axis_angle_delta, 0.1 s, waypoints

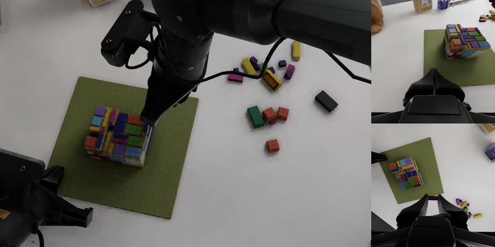R 316 -58 87, 8 10 -99, 73 -69 -1, 22. L 270 133 13, 62 -40 -68, -54 -84 0, 0. Camera 8 -3 688, 39 -9 -92, -27 -96 -2

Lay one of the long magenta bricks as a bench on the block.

right position: -5.0 2.7 1.5; rotation: 0.10 0.04 0.99 9.5; gripper: 1.2
left position: -0.3 0.3 -0.4; rotation: 0.50 0.86 0.03 2.2
